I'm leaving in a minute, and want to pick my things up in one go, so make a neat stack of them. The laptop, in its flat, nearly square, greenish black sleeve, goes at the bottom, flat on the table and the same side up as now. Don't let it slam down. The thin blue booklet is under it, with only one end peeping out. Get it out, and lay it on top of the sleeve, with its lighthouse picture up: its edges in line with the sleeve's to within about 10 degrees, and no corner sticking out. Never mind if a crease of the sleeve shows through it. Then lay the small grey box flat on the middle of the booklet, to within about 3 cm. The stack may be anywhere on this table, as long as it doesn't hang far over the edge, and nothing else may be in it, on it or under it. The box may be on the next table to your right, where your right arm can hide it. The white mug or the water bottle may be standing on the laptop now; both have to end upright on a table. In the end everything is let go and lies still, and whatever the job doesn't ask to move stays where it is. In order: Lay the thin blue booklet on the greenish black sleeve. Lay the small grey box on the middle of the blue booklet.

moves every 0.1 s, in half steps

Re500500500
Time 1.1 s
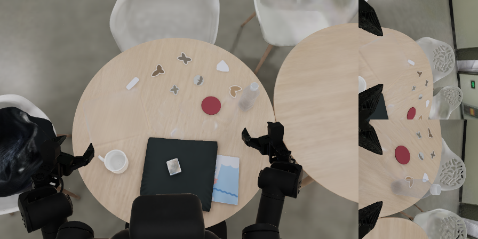C572 R572823351479560577597501525095e557782222 L406789328523558578596501471095e409778207

R500500500500502500500e503500497
R502500501501506503500e507498494
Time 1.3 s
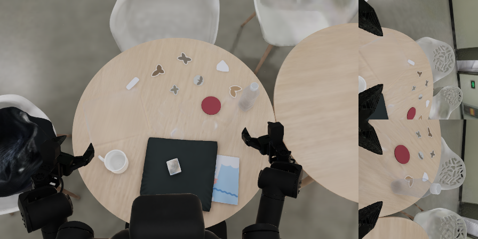C572 R572823351480560578597502524095e558781222 L406789328523558578596501471095e409778207

R502502501501508503500e510498491
R503506497499510504500e511496487
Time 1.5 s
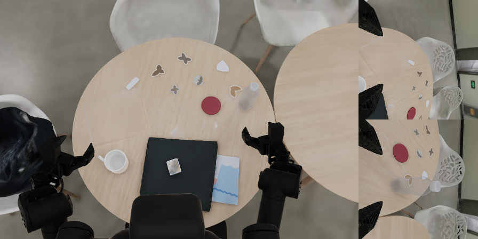C572 R572823351482559579598503520095e559781221 L406789328523558578596501471095e409778207

R500506494499512504500e514496486
R501508492499514504500e516494482
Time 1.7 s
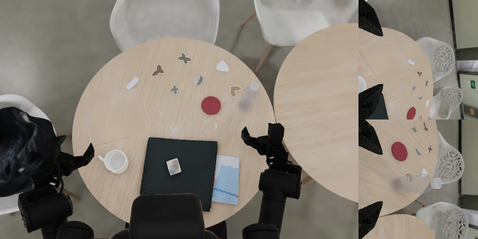C572 R573824351486559580599505514095e560781220 L406789328523558578596501471095e409778207

R497516486496514505500e518494481
R495520479493516506500e521492480
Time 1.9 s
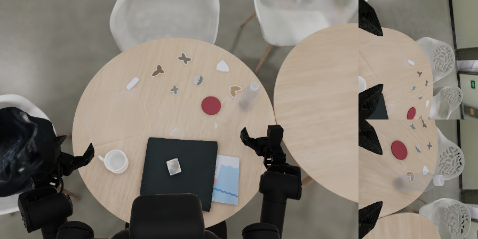C572 R573825350489560580599508508095e562780218 L406789328523558578596501471095e409778207

R494524472489516506500e521490478
R491528464487514506500e523490479
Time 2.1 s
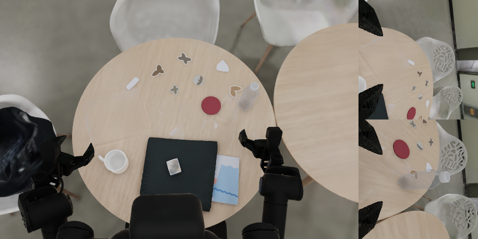C572 R572828347492563578599511501095e564779216 L406789328523558578596501471095e409778207

R487530456486514503500e524488477
R483536446481514503500e522488477
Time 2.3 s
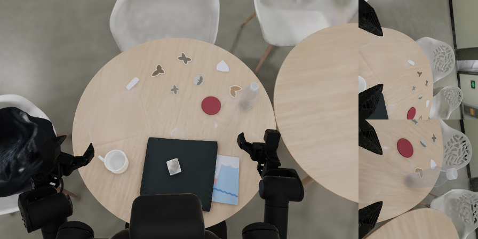C572 R571831342496567574599512495095e566778213 L406789328523558578596501471095e409778207

R479538440478512502500e523488479
R476536435477508499500e525486480
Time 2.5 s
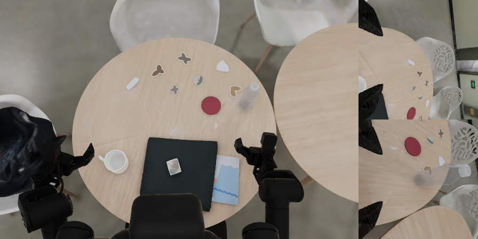C572 R569835336499573569599512489095e568777211 L406789328523558578596501471095e409778207

R475534428477506499500e524486477
R475532421477506499500e522486477
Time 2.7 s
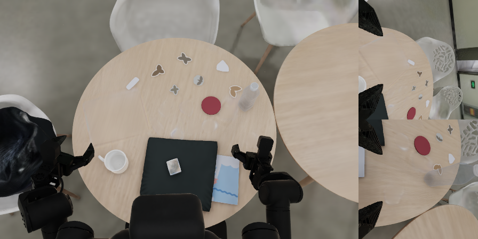C572 R566838329501578563598511485095e571776209 L406789328523558578596501471095e409778207

R474530419475504499500e521486478
R475526417474500496500e522486483
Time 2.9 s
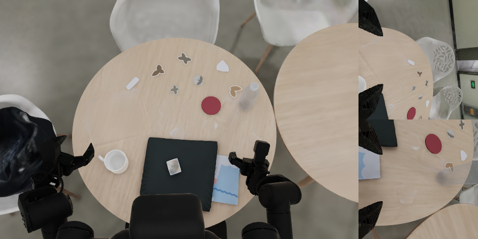C572 R563841320502584555598509482095e573774208 L406789328523558578596501471095e409778207

R478520420476498495500e521486485
R479514423478496496500e519486484
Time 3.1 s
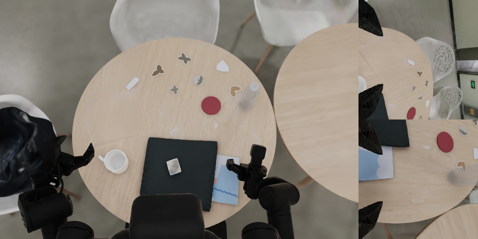C572 R561843312503588548598506482095e574773206 L406789328523558578596501471095e409778207

R482512426480496496500e517486485
R485508436483496495500e513488488
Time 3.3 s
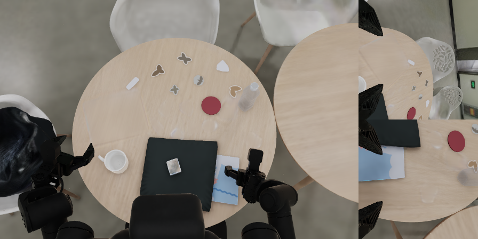C572 R560844305504591542598504482095e576772205 L406789328523558578596501471095e409778207

R488504444484496496500e513490490
R490502455488496497500e509492493
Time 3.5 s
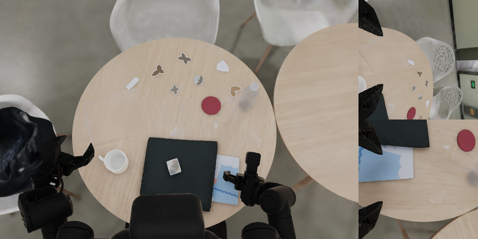C572 R559844301504593538599502483095e577771204 L406789328523558578596501471095e409778207

R495502468491496496500e509494495
R495500479494496498500e505496498
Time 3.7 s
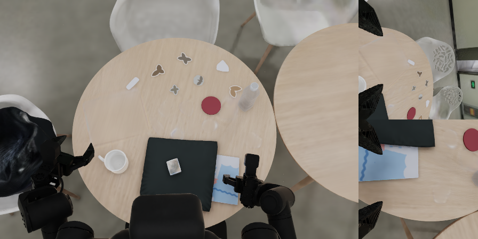C572 R558844297505594534599500484095e578770203 L406789328523558578596501471095e409778207

R497500492e503498499
hold
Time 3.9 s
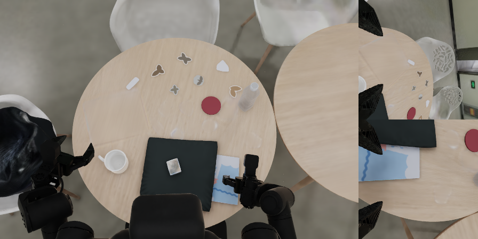C572 R558844296505594534599500485095e578770203 L406789328523558578596501471095e409778207

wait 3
R500506500500500500492 L519512497497506503500
R500512500500500500492 L536524491494514504500
